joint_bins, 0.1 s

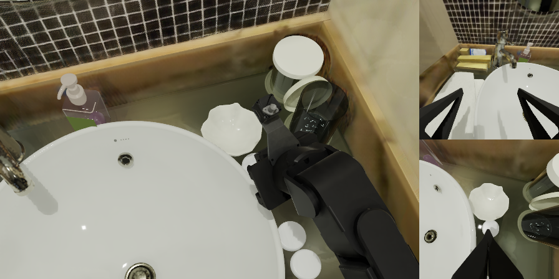R joints -17 5 5 -88 -9 4 66, 517 -174 61, 62 12 -78, 18 -98 -2, 0. L joints -1 -6 2 114 6 1 -43, 442 241 160, 93 2 -36, 2 -100 0, 99. Camera 315 -12 622, 42 -16 -89, -36 -93 0

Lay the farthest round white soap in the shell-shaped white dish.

128 128 128 130 128 128 126 0 128 128 128 128 128 128 128 253
